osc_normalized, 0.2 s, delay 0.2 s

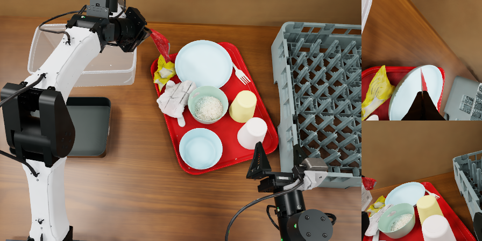R 243 -234 200, 99 10 -3, 8 -95 -30, 95. L 591 95 158, 57 -48 -67, 37 -58 73, 1. Camera 27 -31 817, 40 2 -91, 5 -100 0

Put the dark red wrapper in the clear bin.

[0.000, 0.000, 0.000, 0.000, 0.000, 0.000, -0.99, 0.033, 0.296, -0.009, 0.032, 0.023, 0.164, 1.00]
